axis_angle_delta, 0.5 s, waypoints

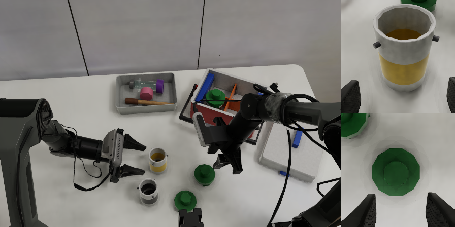R 221 -132 97, -4 34 -94, 99 13 1, 40. L 267 69 42, -10 -90 -42, -99 11 1, 71. Camera -211 34 919, 58 -6 -81, -10 -99 0

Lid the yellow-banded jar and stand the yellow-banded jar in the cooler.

right position: -0.4 0.1 -0.3; rotation: -0.24 -0.04 0.97 0.6; gripper: 4.1
left position: 0.0 0.0 0.0; rotation: -0.24 0.04 0.97 0.1; gripper: 7.2
